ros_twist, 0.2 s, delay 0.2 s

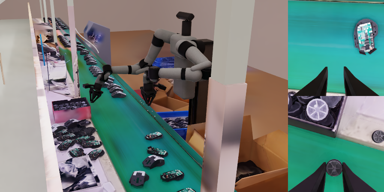R 560 -303 53, 43 12 -89, 28 -96 0, 24. L 316 190 183, -3 -7 -100, -5 100 -6, 23. Camera 916 1763 842, -32 -88 -34, -94 34 0

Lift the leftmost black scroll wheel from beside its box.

right_twist: {linear: {x: -0.030, y: 0.029, z: 0.037}, angular: {x: 0.08, y: -0.01, z: 0.08}}
right_gripper: {position: 0.017}
left_twist: {linear: {x: 0.015, y: -0.005, z: 0.002}, angular: {x: -0.11, y: 0.05, z: 0.02}}
left_gripper: {position: 0.023}
